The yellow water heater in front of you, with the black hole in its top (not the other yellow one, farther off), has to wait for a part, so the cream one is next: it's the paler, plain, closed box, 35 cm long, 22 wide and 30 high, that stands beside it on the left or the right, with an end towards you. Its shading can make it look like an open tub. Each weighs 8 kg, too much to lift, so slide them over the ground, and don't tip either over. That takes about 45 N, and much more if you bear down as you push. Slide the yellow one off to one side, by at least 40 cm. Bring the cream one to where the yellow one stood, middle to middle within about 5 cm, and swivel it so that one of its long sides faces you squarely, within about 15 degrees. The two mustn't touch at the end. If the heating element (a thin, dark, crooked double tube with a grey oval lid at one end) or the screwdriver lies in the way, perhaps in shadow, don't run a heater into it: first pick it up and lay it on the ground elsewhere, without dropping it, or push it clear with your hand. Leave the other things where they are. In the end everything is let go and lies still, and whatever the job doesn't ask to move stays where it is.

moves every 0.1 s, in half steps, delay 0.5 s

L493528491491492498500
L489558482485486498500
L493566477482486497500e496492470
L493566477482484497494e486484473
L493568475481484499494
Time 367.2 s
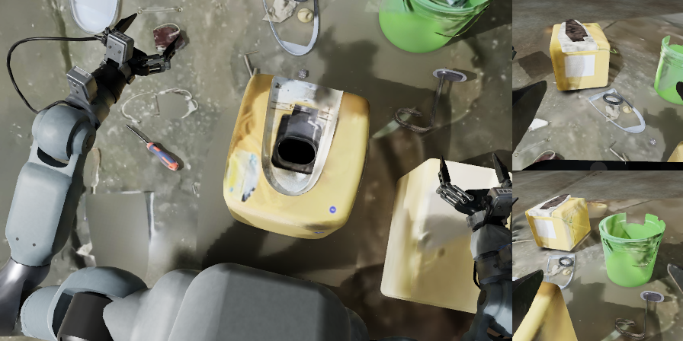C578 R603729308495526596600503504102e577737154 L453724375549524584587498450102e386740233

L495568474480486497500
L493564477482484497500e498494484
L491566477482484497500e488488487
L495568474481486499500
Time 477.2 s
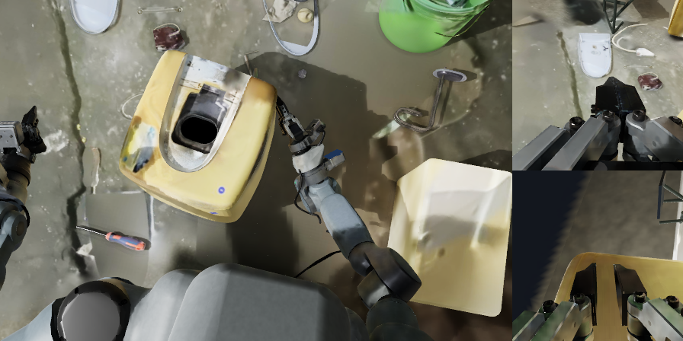C578 R511787361454458578478591536015e567757241 L380752341498542591600500502000e371680192

R505496503500502500500
R505496503
R505496503
R505496503
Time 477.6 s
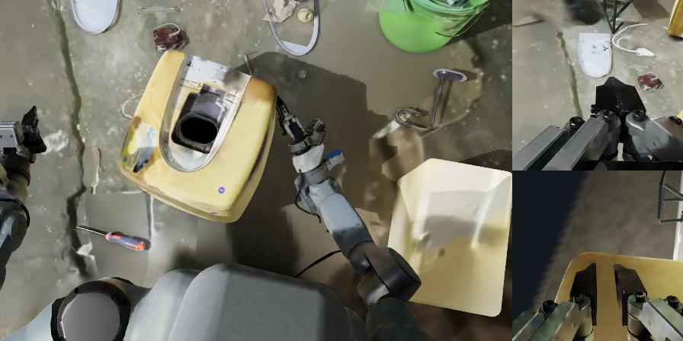C578 R511787361454457578478590536015e567757241 L380752341498542591600500502000e371680192

R505496503
R505496503
R505496503
R503498503
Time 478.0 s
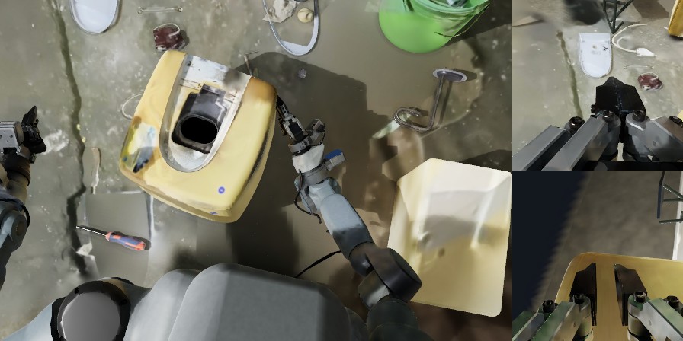C578 R511787361454458578478591536015e567757241 L380752341498542591600500502000e371680192

R503500503
hold
hold
hold
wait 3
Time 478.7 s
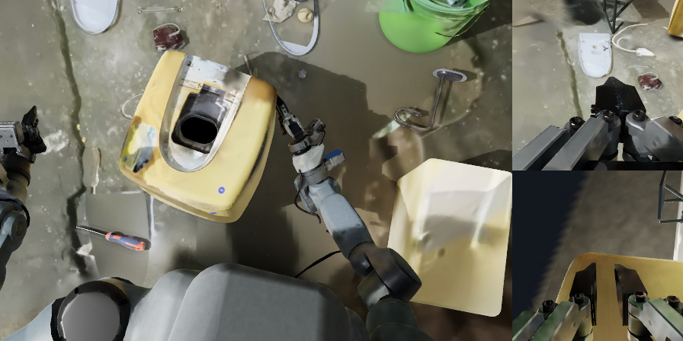C578 R511787361454457578478590536015e567757241 L380752341498542591600500502000e371680192

hold
R506500471495500497500
R510500441491498496500
R511502430491496498500
R497498430493496498500
R488496429493496496500
R487502425493494496500
R482500424498494499500
R478500423501494502500
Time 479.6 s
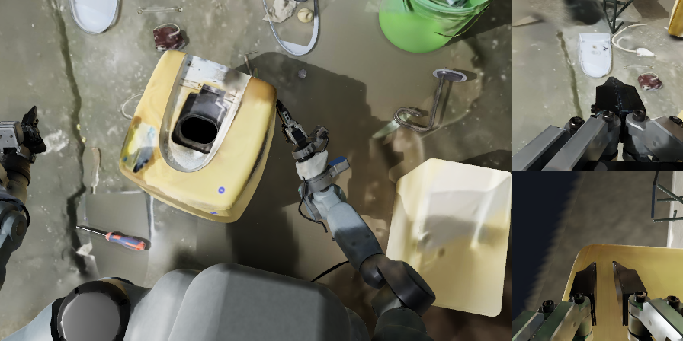C578 R513788355453462579480592533015e575757232 L380752341498542591600500502000e371680192

R478504425
R479506427500494500500
R477504426500492500500
R476504430500492500500
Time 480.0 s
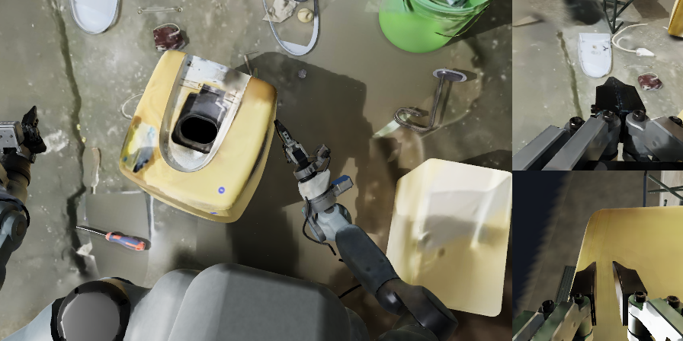C578 R512788342449467580482594528015e584756220 L380752341498542591600500502000e371680192

R473504429500490500500
R473504427500486500500
R474506431498486501500
R474504437498486501500e507494475
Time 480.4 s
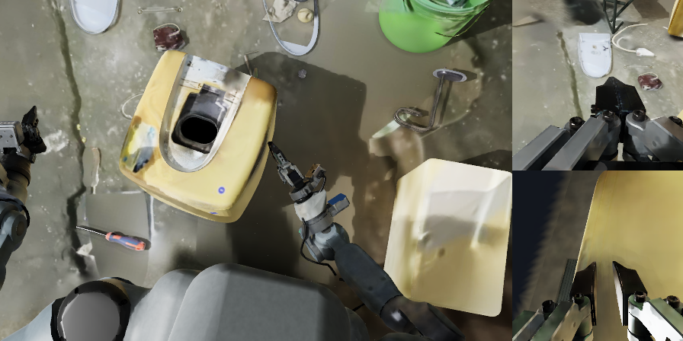C578 R508788328447466577481594528015e587756212 L380752341498542591600500502000e371680192

R475502443500484500500e507496481
R483502455500486500500
R488504466500490500500
R487502470500492500500
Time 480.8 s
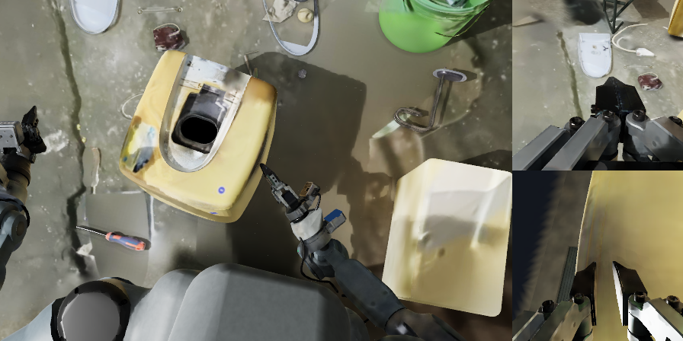C578 R503788314441466573478594527015e590754207 L380752341498542591600500502000e371680192

R491502477500494500500
R489500484500494500500
R487500489
R485498492
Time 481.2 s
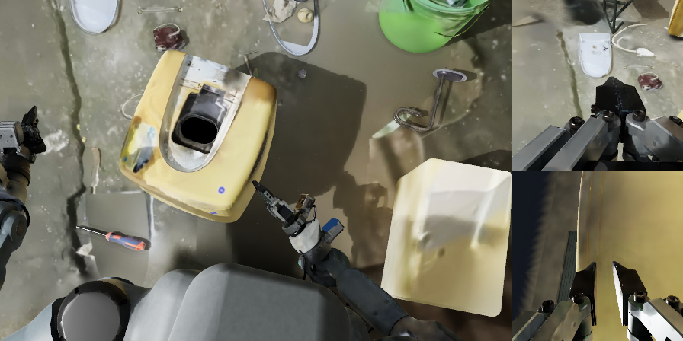C578 R498789304434466566476594524015e591753204 L380752341498542591600500502000e371680192

R486498494498498501500
R486498494499496502500
R485498492
R490500495
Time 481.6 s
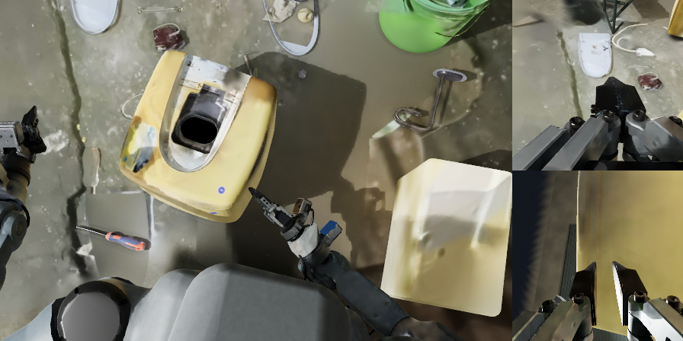C578 R496789300431465564475594524015e592753204 L380752341498542591600500502000e371680192

R495500497
R495500497
R495500497
R495500497
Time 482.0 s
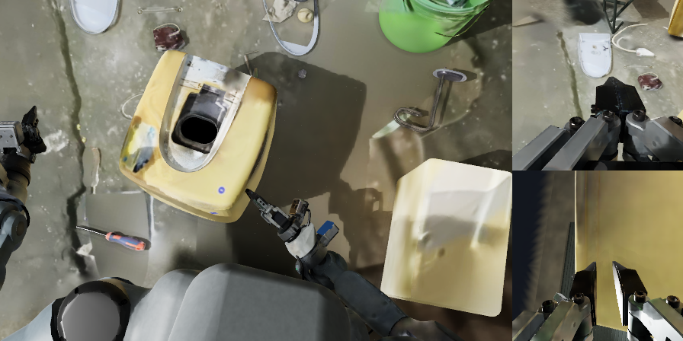C578 R493788300430465563474594523015e591753204 L380752341498542591600500502000e371680192

R495500497
R495500497
R495500497
R495500497
R495500497
R495500497
R495500497
R495500497
R495500497
R490492495503492503500
R485484492507488509500
R484482494506490507500
R483484499505494505500
R482484497505496503500
R480482497503496503500
R479480498504496505500
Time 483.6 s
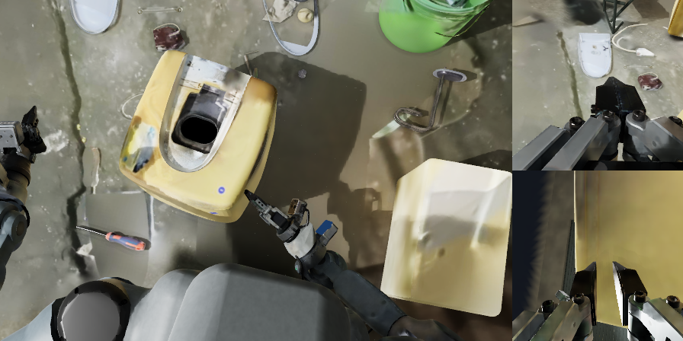C578 R493788299429464560472593523015e591753205 L380752341498542591600500502000e371680192

R476480496504496505500
R474480497504496505500
R474480495504494505500
R471480494504494505500
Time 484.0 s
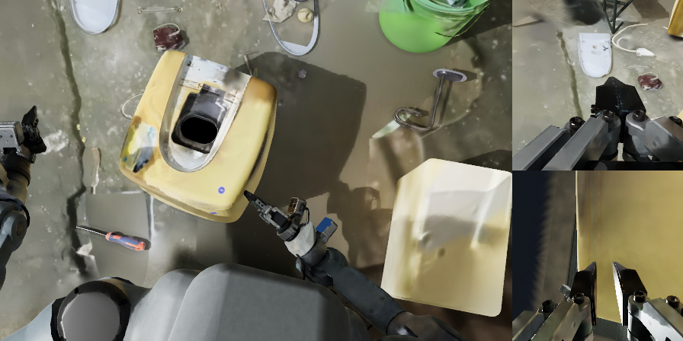C578 R493788299428462558470592524015e590754207 L380752341498542591600500502000e371680192

R469480492504494505500
R464480492506494507500
R462480492506492507500
R462480492504492505500
